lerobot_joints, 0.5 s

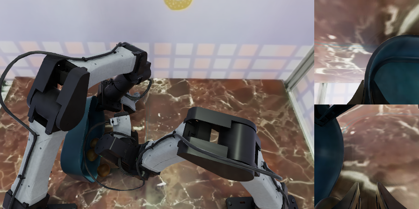R joints 71 127 63 23 43 40, 265 115 14, 82 30 -49, 27 -95 -13, 20. L joints -36 134 106 -90 -27 42, 325 173 62, -7 61 -79, -99 -10 1, 5. Camera -81 11 697, 55 -5 -84, -4 -100 3
{"right_j1.pos": 71.0, "right_j2.pos": 126.9, "right_j3.pos": 62.8, "right_j4.pos": 22.6, "right_j5.pos": 42.5, "right_j6.pos": 39.6, "right_grip.pos": 21, "left_j1.pos": -35.5, "left_j2.pos": 133.9, "left_j3.pos": 106.4, "left_j4.pos": -90.2, "left_j5.pos": -27.3, "left_j6.pos": 42.1, "left_grip.pos": 5}

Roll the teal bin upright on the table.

{"right_j1.pos": 73.8, "right_j2.pos": 132.6, "right_j3.pos": 76.2, "right_j4.pos": 13.8, "right_j5.pos": 46.4, "right_j6.pos": 43.7, "right_grip.pos": 21, "left_j1.pos": -35.6, "left_j2.pos": 133.4, "left_j3.pos": 105.9, "left_j4.pos": -90.0, "left_j5.pos": -27.4, "left_j6.pos": 40.2, "left_grip.pos": 0}
